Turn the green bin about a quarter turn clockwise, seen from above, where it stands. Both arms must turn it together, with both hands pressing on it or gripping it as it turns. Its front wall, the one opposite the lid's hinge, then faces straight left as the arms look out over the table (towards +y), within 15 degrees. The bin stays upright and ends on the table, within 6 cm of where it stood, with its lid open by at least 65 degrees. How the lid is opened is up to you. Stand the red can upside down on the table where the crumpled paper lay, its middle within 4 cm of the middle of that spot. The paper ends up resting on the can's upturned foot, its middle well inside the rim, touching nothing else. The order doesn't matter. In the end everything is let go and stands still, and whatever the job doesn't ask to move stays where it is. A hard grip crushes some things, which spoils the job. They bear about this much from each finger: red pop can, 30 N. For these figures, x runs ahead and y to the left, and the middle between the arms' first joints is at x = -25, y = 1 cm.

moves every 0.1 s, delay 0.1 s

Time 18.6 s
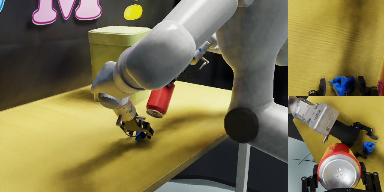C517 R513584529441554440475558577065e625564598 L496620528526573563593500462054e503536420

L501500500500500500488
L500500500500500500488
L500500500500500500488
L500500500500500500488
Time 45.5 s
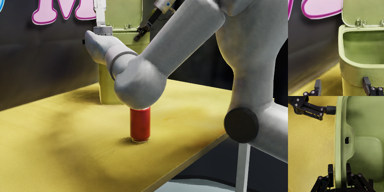C517 R488558614436577490483499599019e609501630 L452558609481516597598500519070e494556472

R482500485499515500500 L483501512498504500500
R482500486500515500500 L483500513498504500500e493491521
R481499487500515501500e473512496 L485501515498504500500
R480499488499515501500e471512495 L485500516499504499500
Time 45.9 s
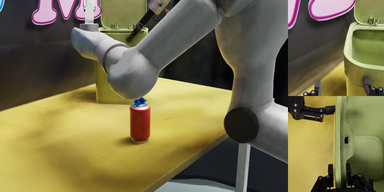C517 R481558612436577507509498600019e600503630 L445558614487519597599500513070e490552479

R479499488498515501500 L486500517498504500500
R479500490499515500500 L487500518498504500500
R479499492499515500500 L490500518498504500500
R479499492499514501500 L491500518498504500500
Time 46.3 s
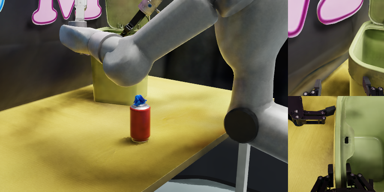C517 R474558612440577522533499595020e589506627 L439558620492521597600499508070e488546489

R484499493499510501500 L495500515499503500500
R489499493499506500500 L498500511499502500500
R494499494499503500526 L502501506
R496499493499500501526 L503500504
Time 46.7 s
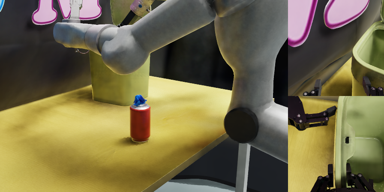C517 R469558611442576528543499590026e582506624 L436558624494522597600499506070e487541495

R498499497500499500519 L503501502
R500500499500500500505 L502501501
L503502500
L503502500
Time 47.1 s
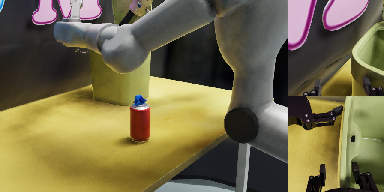C517 R469558610442576528543499590045e581507624 L437558624495522597600499506070e487541496

L502501500
R504495498 L496499495
R508490497 L492496489
R510478496500497502500 L483487480
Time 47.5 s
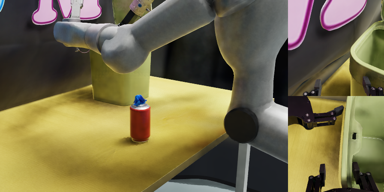C517 R471556609442577528543500590045e582506624 L436558623496523597600499505070e486540494

R511468495501494504500 L478479473
R508464497502491506500 L476470472
R504465499503488507500 L478467475
R501474503502490506500 L484472483
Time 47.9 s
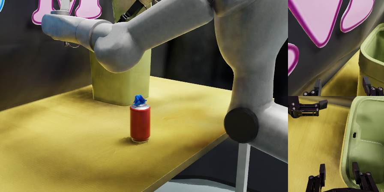C517 R473544606434572521530500595045e588503627 L429548613496523597600499505070e483538489

R501482503501494504500e512504504 L488480488
R501491502501497502500e505505502 L495490494
L497495497e501502501
L499498499e502503502
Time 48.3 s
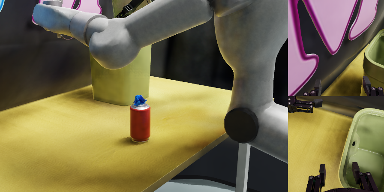C517 R474539607430569518525500597045e592503628 L426544609495523597600500505070e481536486

hold
hold
hold
hold
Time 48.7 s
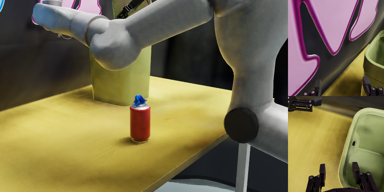C517 R474539607430569518525500597045e592503628 L426543610495522597600499505070e482536487

hold
hold
hold
hold
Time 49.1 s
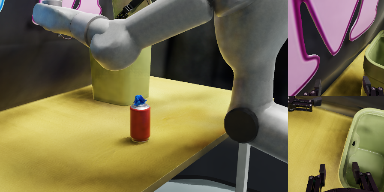C517 R474539607430569518525500597045e592503628 L426543610495522597600499505070e482536487

hold
hold
hold
hold
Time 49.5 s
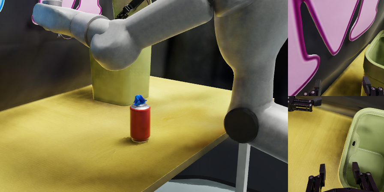C517 R474539607430569518525500597045e592503628 L426543610495522597600499505070e482536487

hold
hold
hold
hold
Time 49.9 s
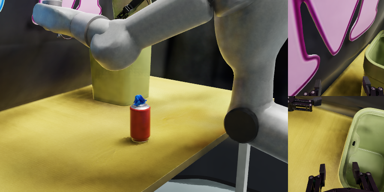C517 R474539607430569518525500597045e592503628 L426543610495522597600499505070e482536487

done
